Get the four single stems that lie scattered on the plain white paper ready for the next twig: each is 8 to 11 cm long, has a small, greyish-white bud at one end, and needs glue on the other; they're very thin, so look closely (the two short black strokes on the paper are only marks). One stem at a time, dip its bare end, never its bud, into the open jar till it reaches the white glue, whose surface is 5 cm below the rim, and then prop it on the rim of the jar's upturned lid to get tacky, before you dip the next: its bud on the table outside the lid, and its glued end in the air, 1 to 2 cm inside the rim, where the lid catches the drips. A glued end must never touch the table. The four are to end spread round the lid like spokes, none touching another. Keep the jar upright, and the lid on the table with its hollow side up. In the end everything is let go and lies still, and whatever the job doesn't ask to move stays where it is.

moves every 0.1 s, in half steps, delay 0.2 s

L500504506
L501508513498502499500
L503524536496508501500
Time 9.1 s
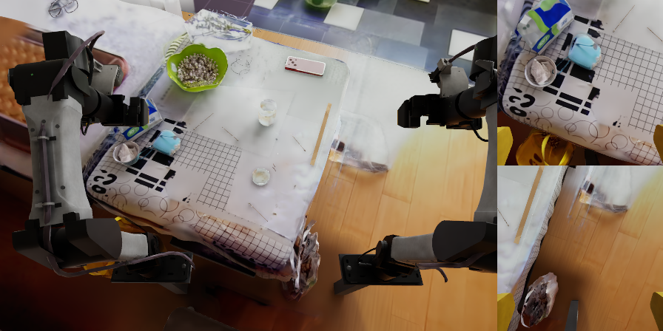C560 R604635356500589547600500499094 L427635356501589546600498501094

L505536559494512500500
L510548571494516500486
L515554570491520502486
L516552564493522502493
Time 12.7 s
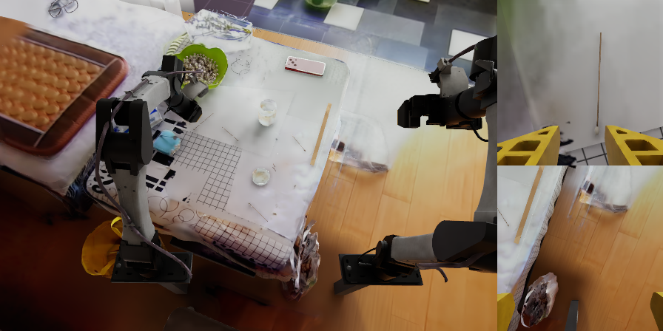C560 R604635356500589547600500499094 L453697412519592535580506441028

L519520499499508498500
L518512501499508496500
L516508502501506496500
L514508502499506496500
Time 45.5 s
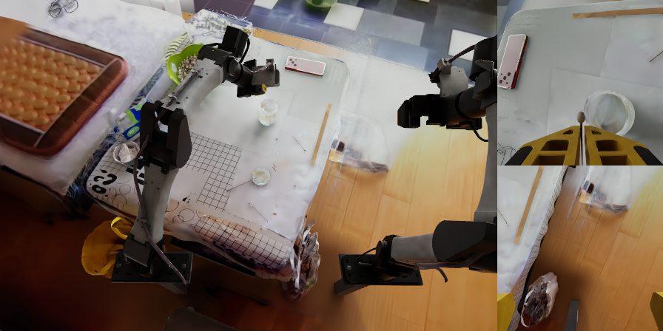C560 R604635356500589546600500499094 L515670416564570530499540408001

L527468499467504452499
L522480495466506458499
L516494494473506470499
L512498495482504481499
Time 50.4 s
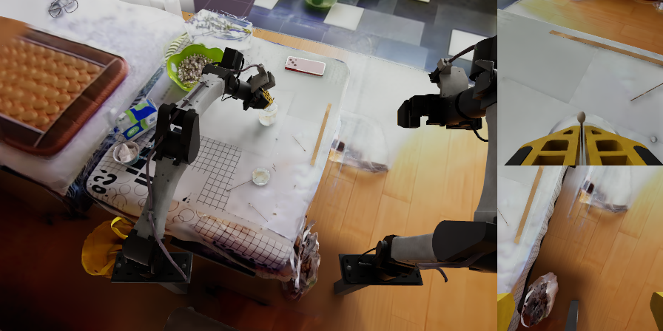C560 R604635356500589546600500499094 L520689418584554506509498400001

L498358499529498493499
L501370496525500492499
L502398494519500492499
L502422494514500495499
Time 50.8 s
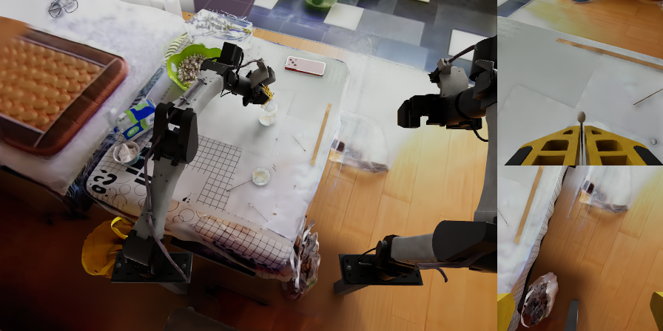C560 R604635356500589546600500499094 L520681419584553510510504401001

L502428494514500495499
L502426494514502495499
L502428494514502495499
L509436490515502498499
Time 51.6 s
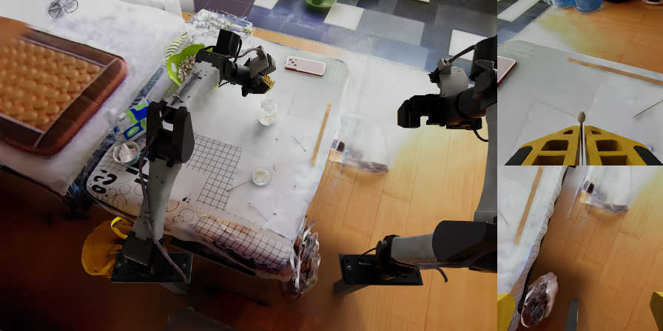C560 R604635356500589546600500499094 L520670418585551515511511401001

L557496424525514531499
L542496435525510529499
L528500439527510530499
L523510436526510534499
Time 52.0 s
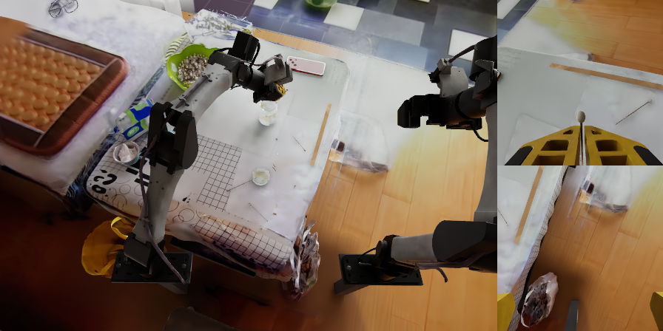C560 R604635356500589546600500499094 L529668407579560514502520402001

L518516447523508531499
L517530443520510534499
L514544440519512538499
L507544448516510533499
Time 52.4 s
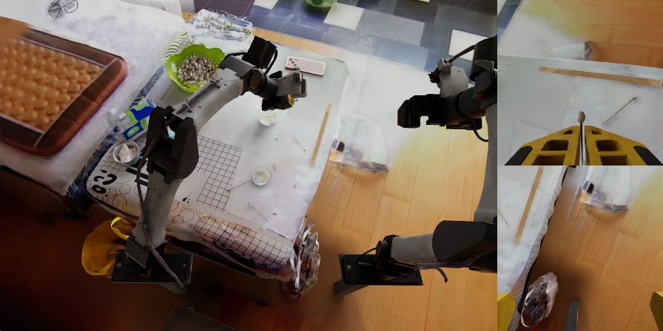C560 R604635356500589546600500499094 L534666396571568517493531405001

L506550446517514536499
L501554442517514538499
L498548452516514533499
L498550446517516536499
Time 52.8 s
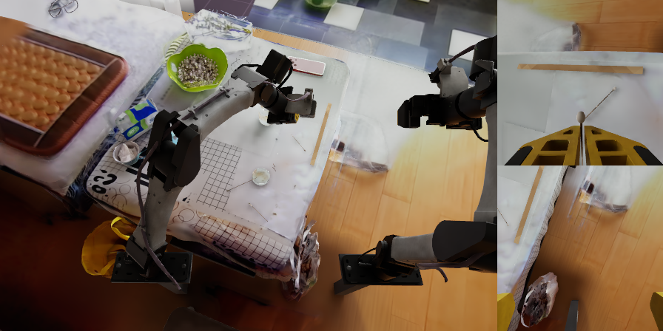C560 R604635356500589546600500499094 L537673385558579518480536409001

L493552442518518540499
L490542452514514533499
L489542449517518536499
L481544445519520538499
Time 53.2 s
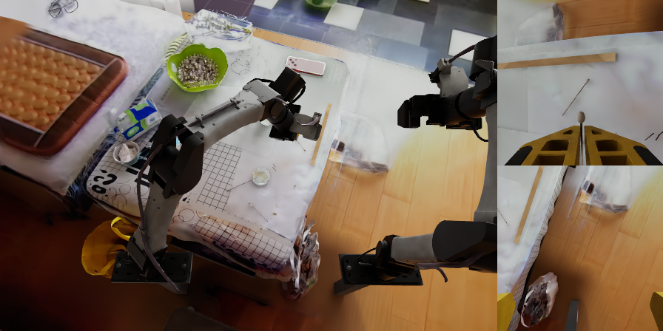C560 R604635356500589546600500499094 L538679376548586519468537413001

L482534458517516531499
L481538454516518533499
L474542450519520538499
L468548442519526544499
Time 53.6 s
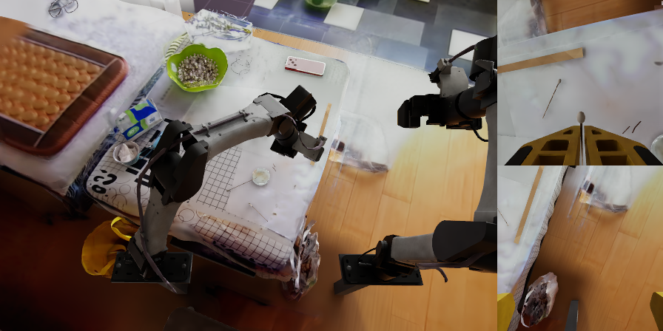C560 R604635356500589546600500499094 L536685367535591522453537420001

L467552437521528547499
L463548445523530547499
L456546449523530547499
L454540455523530547499
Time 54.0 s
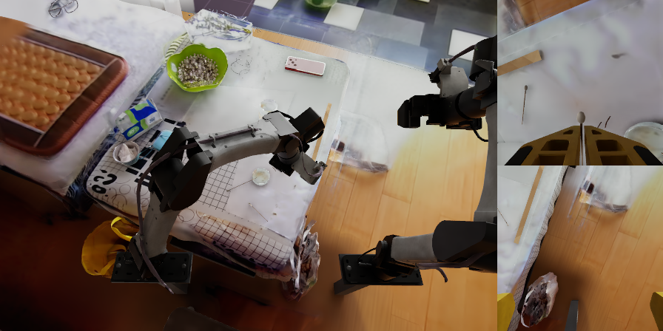C560 R604635356500589546600500499094 L533691357521595525438532429001

L452534456523530547499
L454532461523530545499
L455528465522530543499
L466520481516522533499
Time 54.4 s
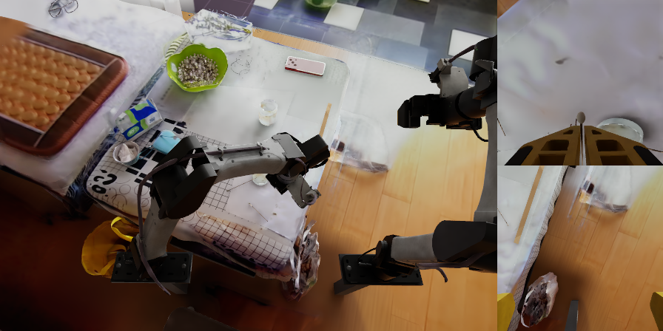C560 R604635356500589546600500499094 L528697348505595531422523442001

L470520490513516528499
L474522495510512523499
L473530491508512525499
L479528492505510520499
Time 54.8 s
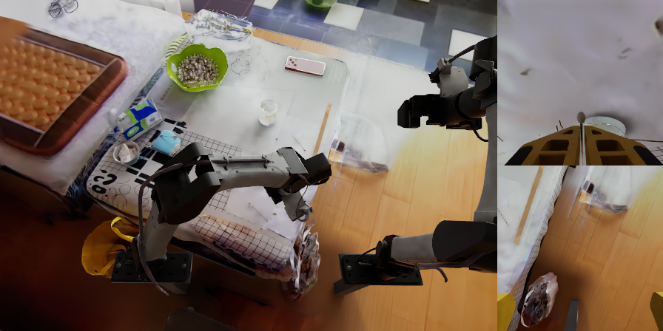C560 R604635356500589546600500499094 L524700344495593538414515452001

L481530495501508519499
L481534495501506519499
L483538495499504518499
L481544495499504520499
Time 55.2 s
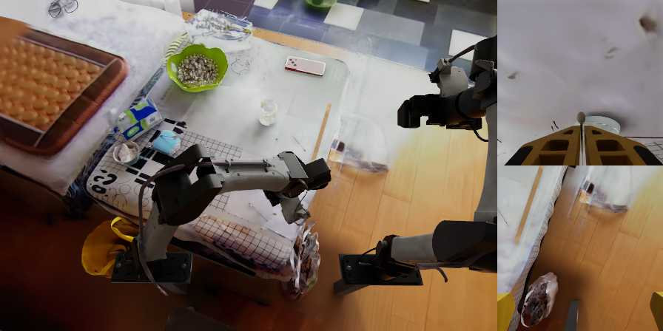C560 R604635356500589546600500499094 L523701343493591540412513454001

L481546493497504520499
L479548492496504522499
L479548492496504522499
L483546493497504518499
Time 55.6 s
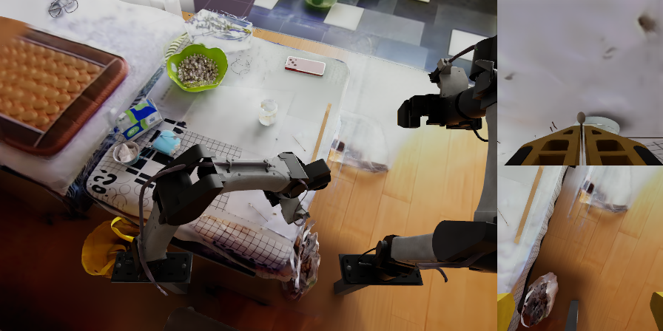C560 R604635356500589546600500499094 L522702343491591540412511454001

L485540494500504516499
L485538494500504516499
L485538494499504518499
L485538494498504516499
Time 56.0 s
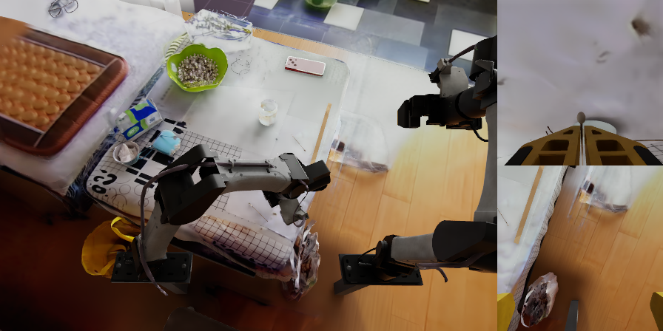C560 R604635356500589546600500499094 L522703343490591539411510454001

L486538496498504516499
L488530497499504512500
L492516498500504508499
L494506498
hold
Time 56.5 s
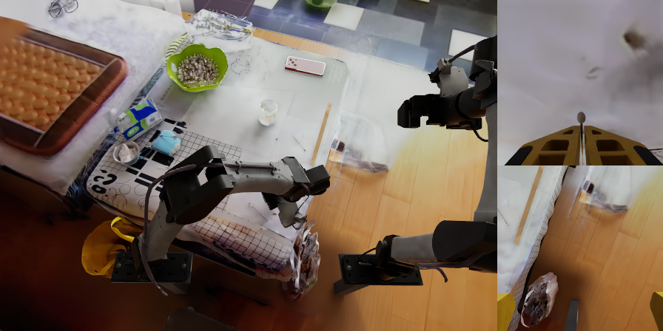C560 R604635356500589546600500499094 L521707342485591539410504456001

L496502499
hold
hold
hold
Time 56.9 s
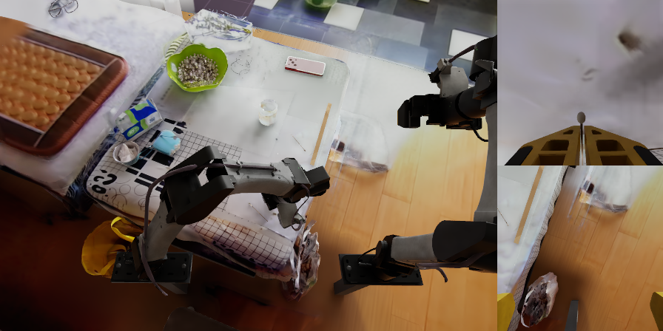C560 R604635356500589546600500499094 L520707342484591539410503457001

L501508496496500501499
L504512493494502500499
L500524492493502504499
L500530492493502504499
L502522492493502502499
L503514495
L503514495
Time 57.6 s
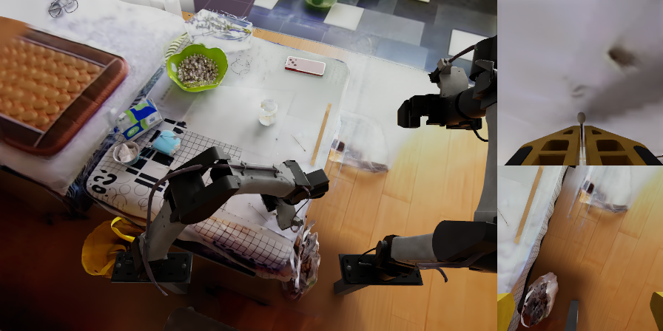C560 R604635356500589546600500499094 L519710342482591538410500457001

L503514495
R498504508 L503514495
R496508515500498500500 L503514495
R488524538500492500500 L502512494496500501520
R478540558500488500500 L502512494496500501520
R478542546496490501500 L503508497496500499513
R472548542496490501486 L509488498498498493500
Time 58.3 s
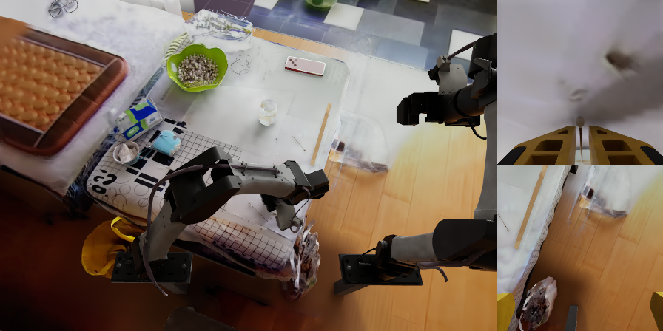C560 R603635360500587549600500501094 L519711342481590538409499458013

R468548550498488499486 L515468500499498487500
R462556558498486499493 L522448502503498480500
R473550540494490500500 L524446502503498480500
R470552534494492500489 L526428505505500474500
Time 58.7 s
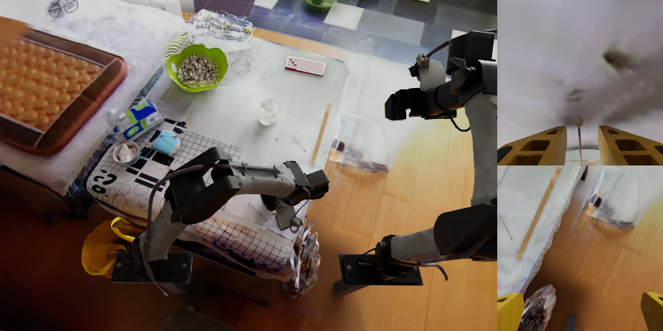C560 R599641370496586550600499509081 L519711342481590538409498458019

R465552540498490499489 L527410507508500471500
R454562548498486499494 L528394510511498468500
R467556533494490498500 L524410511509498473500
R464558526494492498489 L516432510508496479500
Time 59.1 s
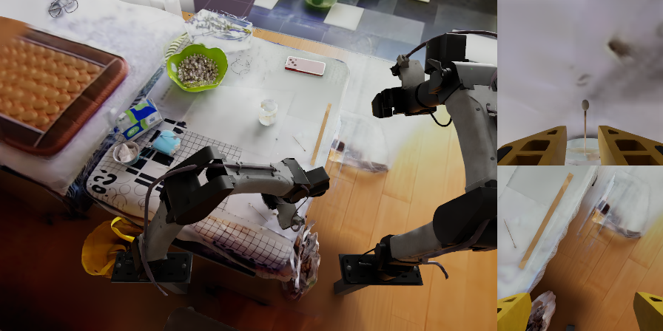C560 R593648377492586551599499516070 L521706341486591538409504458019

R459556530498490499489 L510448511505494483500
R447566536498488499495 L509448513505494483500
R461560523494492498500 L509448513505494483500
R460562518494492498489 L503442519505488481500
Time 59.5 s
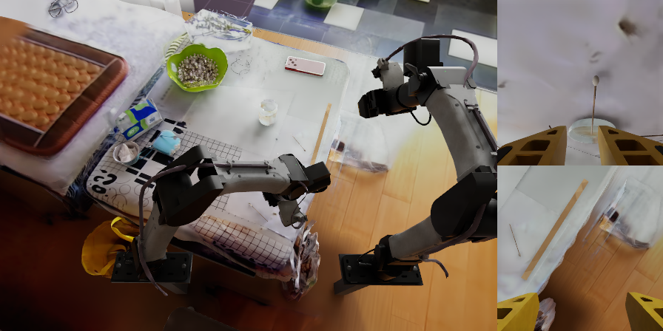C560 R586655384489585551597499523059 L522702342490591539409508458019

R455560521498490499489 L497434528506482477500
R446570523496488499494 L492430537505476474500
R460562512492492498500 L493434533504478476500
R456562509494492498489 L487432534504474476500
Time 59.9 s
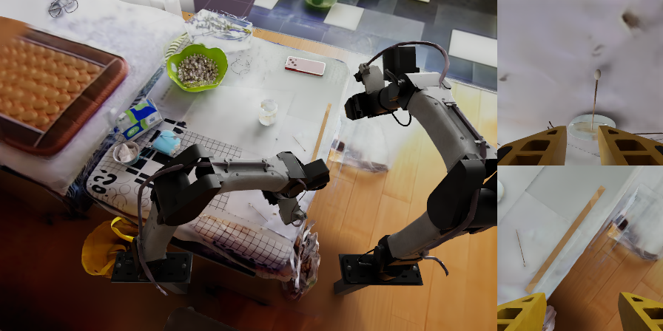C560 R579663389485584552596499529049 L521700343491592539411510456019

R452562510498490499489 L484428535505470474500
R442572509499488498495 L482418543506466470500
R456566501494492498500 L490422539508472471500
R457566497492492498489 L488422538506470470500
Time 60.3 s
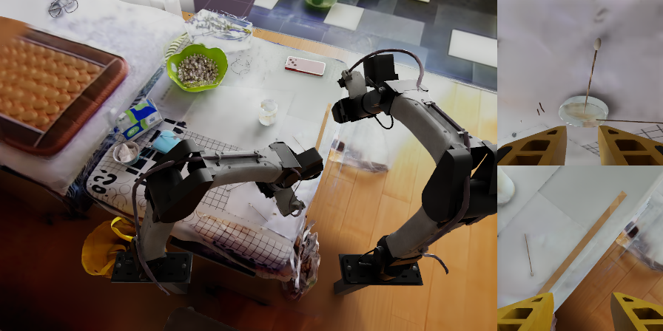C560 R570671392481584551593499536038 L517697347490592537417513446019

R452566500497490497489 L486420538506468470500
R440576499497488497495 L481416542506464469500
R456568493495492497500 L490418537508470471500
R460568487495492497500 L488414538510470470500
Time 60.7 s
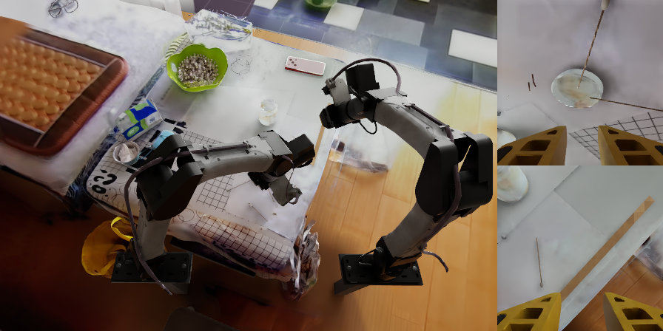C560 R560680394477583551590499544028 L511693352490593535427517434019

R457566489497492497500 L483414539511468468500
R446576484495490497500 L476410543509464467500
R452584479491490496500 L463402546509456465500
R461582477491492496500 L458398549510452463500
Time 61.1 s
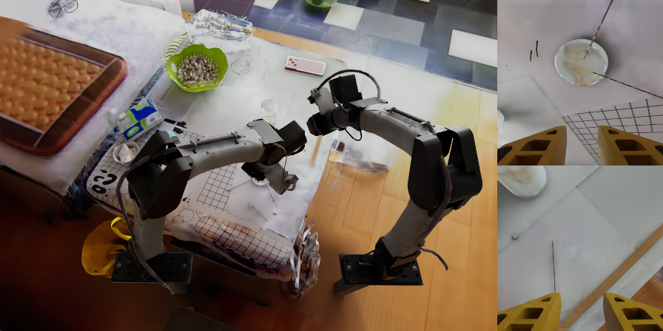C560 R554687393474583550588498548028 L508689356492593535436522426019

R478558482493496496500 L473408538511462466500
R491540485495498497500 L469408537513460466500
R498530491 L460406535511456466500
R500526492 L446400540512450464500
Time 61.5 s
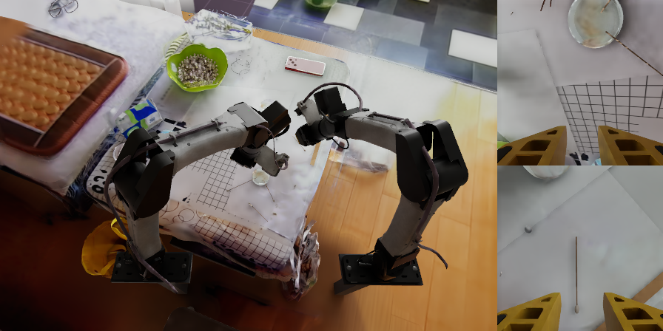C560 R547697391472584546585499553028 L500682362493594534453527416019

R501526490493502496500 L441394544513446460500
R500522492495502497500 L440396538513446460500
R500520494495502497500 L440400532512446462500
R500518494 L440404525514446462500
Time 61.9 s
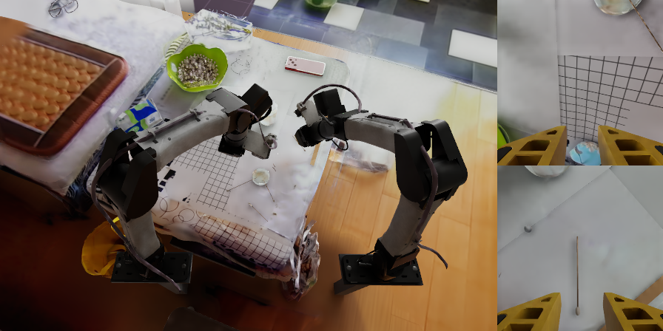C560 R547698391472584546585499553028 L488674367495595532481531407019

R500518494 L438404523514444462500
R500514494 L435404520516444465505
R501508496 L434404516516444465505
R501504496 L433404511517446465509
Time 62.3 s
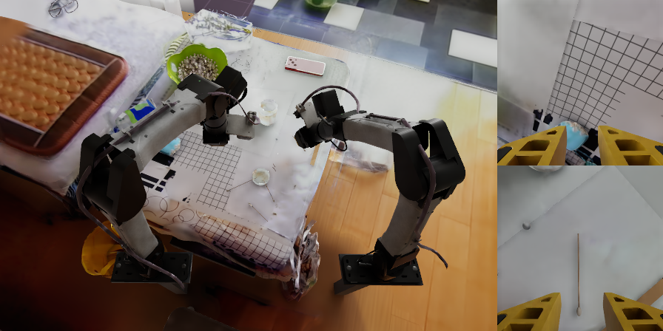C560 R547700390473585545585499553028 L477668370496595531509531406022

R501504496 L434404507517446465507
R501504498 L433404503517444465511
L434406501519444466508
L435408495519446466511
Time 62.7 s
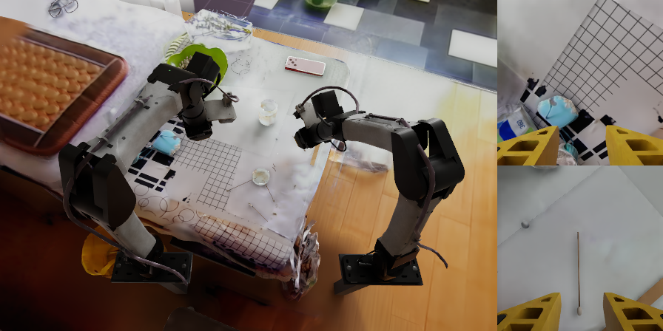C560 R547700390474585545585499552028 L466662371498595532534530411032

L434410491519446466508
L435412487519446468511
L438416486519446468508
L441420482518446470511
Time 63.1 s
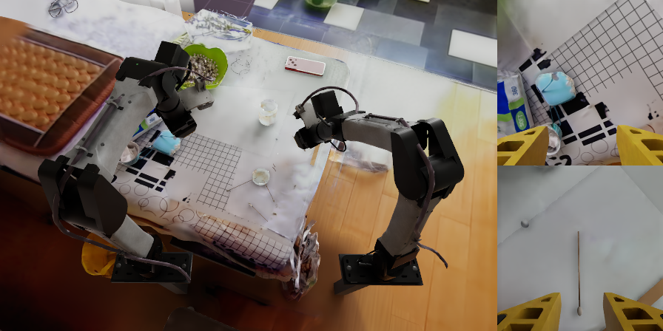C560 R547700390474585545585499552028 L455655370500594533560527425046

L441422480518446470508
L442424476518446472511
L443424474520444472508
L446426471520444472511
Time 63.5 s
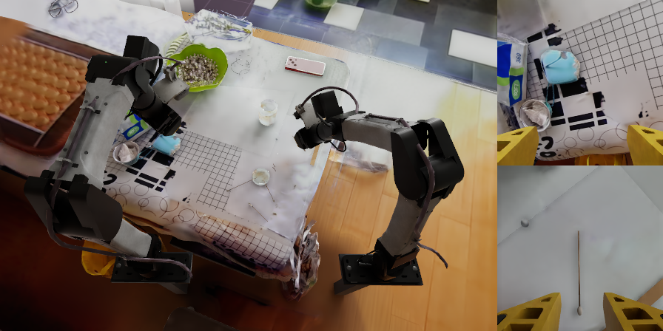C560 R547700390474586545585499552028 L444650367501594534580520444060

L450428470520446472508
L469436477520462480500
L475438479519466482508
L475442477519468482507
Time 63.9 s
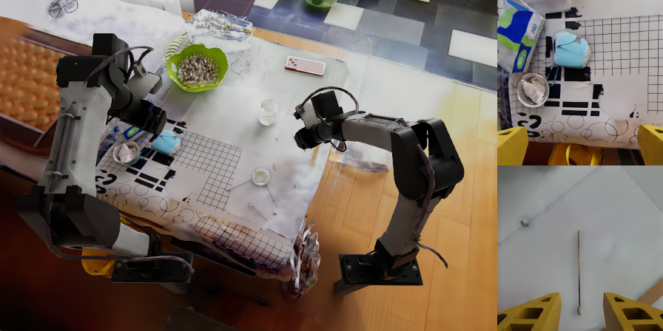C560 R547700390474586545585499552028 L435646363501593536594511468072

L471442476519466484500
L479442478520472489500
L485444479520476489508
L486448482517478490508
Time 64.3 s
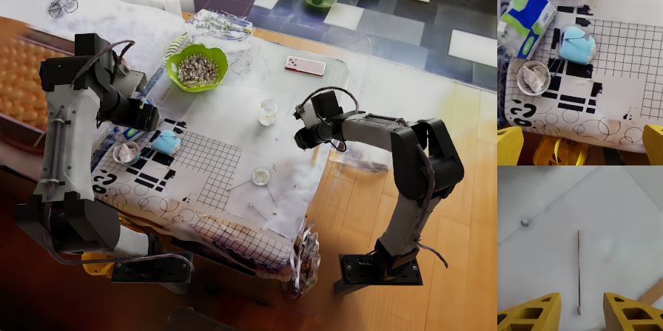C560 R547700390474586545585499552028 L430643360502593538598505483079

L485448479517478490500
L486448482519480492500
L488450482519482492500
L490450483518484494508
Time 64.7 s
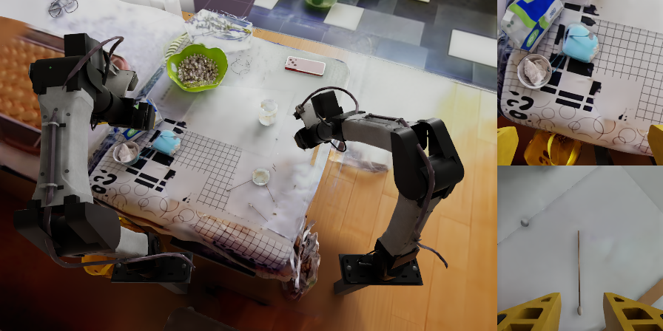C560 R547700390474586545585499552028 L428642359502593538600502491086

L490450483518484494508
L493452486518486496500
L495454486518490496500
L497454487517492498500
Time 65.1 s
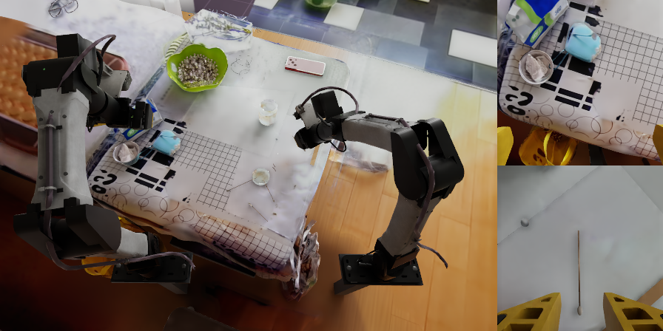C560 R547700390474586545585499552028 L427641358502592539600499496093

L497456487517492498500
L499456489516494500500
L499456489516494500500
L498462491515494500500
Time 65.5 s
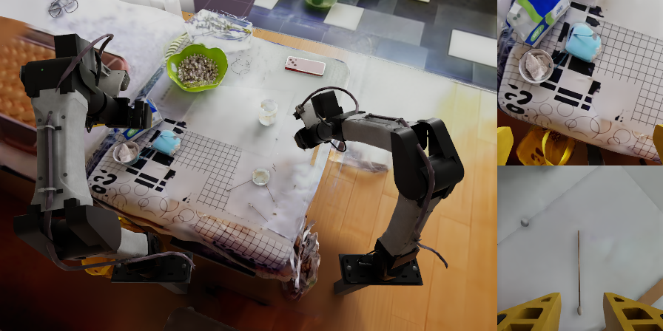C560 R547700390474586545585499552028 L427641357502592539600498498093

L500478494508496500500
L501496498
hold
L499504502
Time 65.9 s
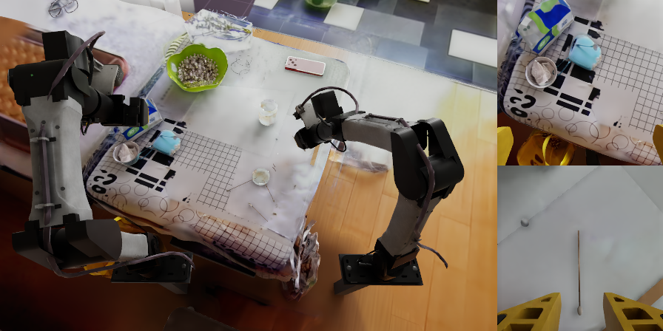C560 R547700390474586545585499552028 L427635356501589546600499500093

L499504502
L499504502
L499504502
hold
L499504502
hold
L499504502
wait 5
R501508498498498499500
R501518496496498499500
R502540492491498496500
R505558489487498494500
R506566485485498494500
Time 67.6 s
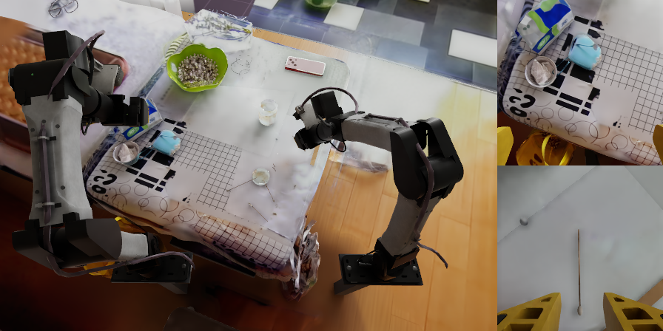C560 R547702389474587543585499553028 L427635356501589546600499501093

R507564483485498494500
R505550489489500495500
R504538493491500496500
R504536493493500496500
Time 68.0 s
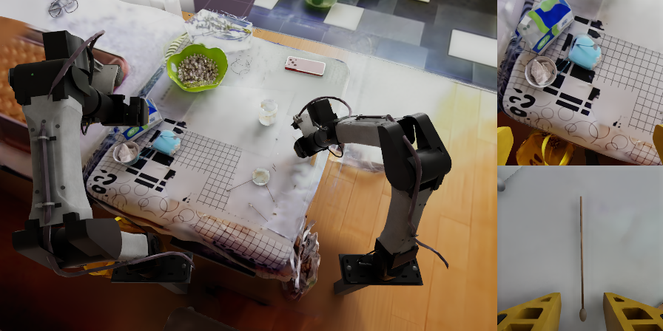C560 R548711387477590536585500553028 L427635356501589546600499501093

R503534495493500496500
R502534492493498496500
R502534492492498498500
R502534492492498498500
R502534492493498496500
R503534495493500496471
R504534493493500496471
R504532491491498496492
R504532491491498496500
